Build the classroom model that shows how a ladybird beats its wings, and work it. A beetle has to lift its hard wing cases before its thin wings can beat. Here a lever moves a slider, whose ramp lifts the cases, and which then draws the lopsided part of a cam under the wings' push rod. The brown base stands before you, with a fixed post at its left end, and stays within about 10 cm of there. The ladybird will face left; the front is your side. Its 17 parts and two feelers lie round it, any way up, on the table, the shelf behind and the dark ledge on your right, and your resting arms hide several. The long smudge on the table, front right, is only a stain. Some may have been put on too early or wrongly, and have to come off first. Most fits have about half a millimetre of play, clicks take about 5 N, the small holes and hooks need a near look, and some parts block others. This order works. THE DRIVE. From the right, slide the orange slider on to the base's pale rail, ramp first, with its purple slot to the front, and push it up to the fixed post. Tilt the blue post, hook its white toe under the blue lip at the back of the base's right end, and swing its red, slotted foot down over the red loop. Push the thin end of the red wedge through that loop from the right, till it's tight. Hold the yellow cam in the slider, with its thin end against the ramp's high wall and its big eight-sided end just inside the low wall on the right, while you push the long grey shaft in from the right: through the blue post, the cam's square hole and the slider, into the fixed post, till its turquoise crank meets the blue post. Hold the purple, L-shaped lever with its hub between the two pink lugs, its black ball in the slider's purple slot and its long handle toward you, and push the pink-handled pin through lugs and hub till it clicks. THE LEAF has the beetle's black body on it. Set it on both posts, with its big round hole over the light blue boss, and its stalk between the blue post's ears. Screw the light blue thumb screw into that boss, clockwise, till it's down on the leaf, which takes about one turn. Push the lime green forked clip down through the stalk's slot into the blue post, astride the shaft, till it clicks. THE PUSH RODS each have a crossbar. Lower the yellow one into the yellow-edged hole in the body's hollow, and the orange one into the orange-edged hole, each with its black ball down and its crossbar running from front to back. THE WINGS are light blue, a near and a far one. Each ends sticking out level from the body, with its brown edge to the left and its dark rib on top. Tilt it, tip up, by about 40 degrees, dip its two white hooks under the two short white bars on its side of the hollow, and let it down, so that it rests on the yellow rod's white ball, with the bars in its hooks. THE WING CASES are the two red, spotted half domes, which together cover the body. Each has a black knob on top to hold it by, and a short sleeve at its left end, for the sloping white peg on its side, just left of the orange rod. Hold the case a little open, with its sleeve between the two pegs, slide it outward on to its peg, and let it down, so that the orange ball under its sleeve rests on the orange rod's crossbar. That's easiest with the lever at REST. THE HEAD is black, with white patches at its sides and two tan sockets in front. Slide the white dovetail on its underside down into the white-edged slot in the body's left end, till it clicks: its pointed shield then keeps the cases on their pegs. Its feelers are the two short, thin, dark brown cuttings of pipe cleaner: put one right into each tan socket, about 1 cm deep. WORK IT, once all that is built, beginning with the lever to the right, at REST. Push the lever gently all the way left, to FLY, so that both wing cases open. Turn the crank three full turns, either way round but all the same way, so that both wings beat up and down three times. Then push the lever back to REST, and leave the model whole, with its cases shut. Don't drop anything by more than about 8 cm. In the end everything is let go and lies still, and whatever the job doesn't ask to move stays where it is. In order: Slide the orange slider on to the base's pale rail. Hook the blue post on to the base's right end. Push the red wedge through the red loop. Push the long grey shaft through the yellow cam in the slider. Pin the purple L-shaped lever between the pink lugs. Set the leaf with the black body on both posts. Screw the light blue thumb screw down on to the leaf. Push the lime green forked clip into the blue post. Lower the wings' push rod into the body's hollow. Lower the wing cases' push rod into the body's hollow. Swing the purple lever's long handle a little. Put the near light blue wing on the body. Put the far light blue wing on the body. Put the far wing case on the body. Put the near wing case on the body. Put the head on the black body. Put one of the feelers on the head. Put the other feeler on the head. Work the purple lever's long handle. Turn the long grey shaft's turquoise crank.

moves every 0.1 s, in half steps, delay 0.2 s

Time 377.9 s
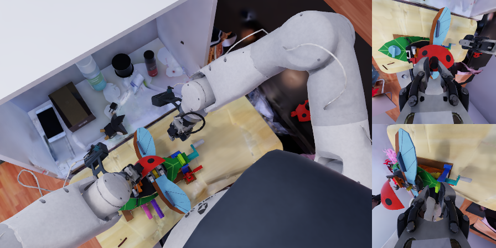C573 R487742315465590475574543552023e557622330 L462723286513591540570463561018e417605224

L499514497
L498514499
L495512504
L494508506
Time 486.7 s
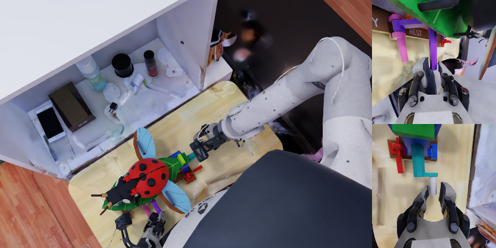C573 R509775319446584492448474581023e584655335 L477771258531555577553422534019e413672201

R501500503500500500491 L500500500500500500495
R501500503500500500492 L500500500500500500495
R499500502500500500495 L500500500500500500505
R499500502500500500495
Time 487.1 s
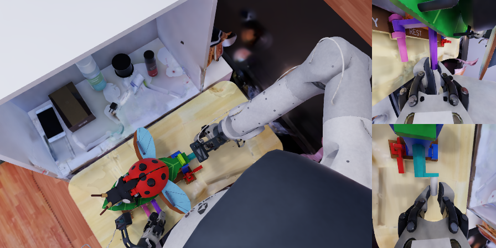C573 R509775319446584492448474581017e584655335 L477771258531555577553422534017e413672201

R499500502500500500505
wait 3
L491494496502500497500
L484488492504500493500
L477488487506500492500
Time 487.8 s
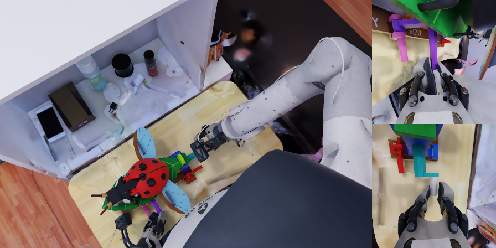C573 R509775319446584492448474581017e584655335 L477771258532555578552422534017e413672200

L474490485506500492500
L475494483506500492500
L474496485506498492500
L472498484506498492500
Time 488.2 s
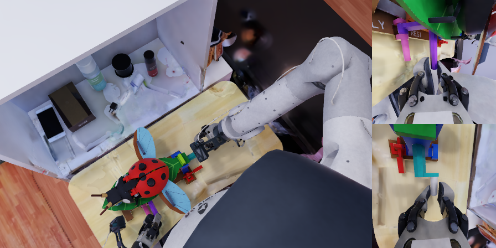C573 R509775319446584492448474581017e584655335 L474768256535549580547417530018e412670198

L469500482506498492500
L467504481504498493500
L467508481504498493500
L467512481504498493500
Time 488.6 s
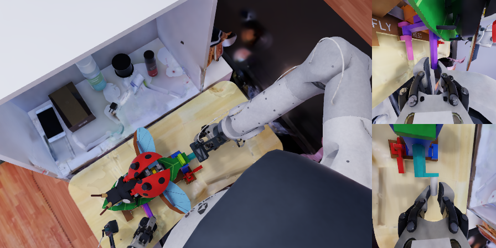C573 R509775319446584492448474581017e584655335 L470767253539542582541412526018e411670195

L467514481504498493500
L469516482503498495500
L473516487502498497500
L478514490501498498500
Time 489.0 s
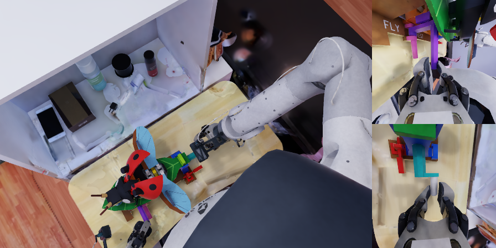C573 R509775319446584492448474581017e584655335 L465768250542536583534409522018e412671194

L483514493503498499500
L482514495e508512484
L482516495500498500500e507510483
L480516494500498500500
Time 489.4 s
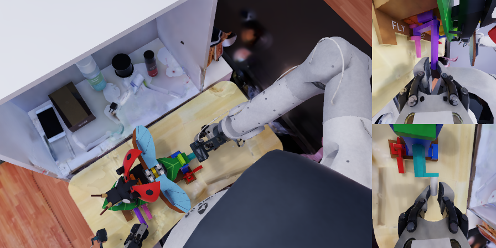C573 R509775319446584492448474581017e584655335 L463769248543532584530407520017e413674193

L478518493
L482518495501498503500
L489514498
L493510500
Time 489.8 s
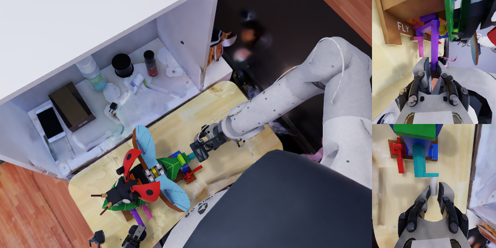C573 R509775319446584492448474581017e584655335 L461770247544530585528406519017e414675191

L493510500
L493510500
L494508501
L494508501
L494510501
L494510501
L494508501
L494508501
L494510501
L494510501
L494508501
R501514498 L497506501499500502500
R503526495 L500502500
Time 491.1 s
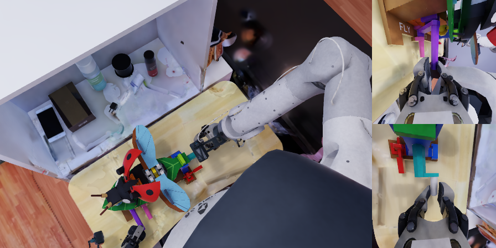C573 R509775319446584492448474581017e583656335 L460770247544529585528406518017e415676191

R508530488
R512528482
R516522477
R519518472 L497502501
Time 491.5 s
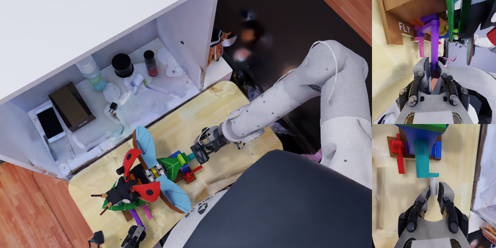C573 R510780317446584492448474581017e582658335 L461770247544530585528406518017e415676191

R522510467 L497502501e503502485
R528504458 L497504501e504502483
R528492458 L496504499
R526484457 L496504499
